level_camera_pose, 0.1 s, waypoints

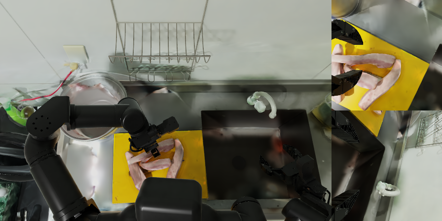R 450 1069 212, -33 55 76, 92 -1 40, 105. L -39 1105 235, 9 99 7, 48 1 -88, 64. Camera 1239, 2 94 34, 100 -2 0
R613767303467555576592499540105 L490776309509599507548501412064

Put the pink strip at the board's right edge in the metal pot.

L492793309509599505549500413053
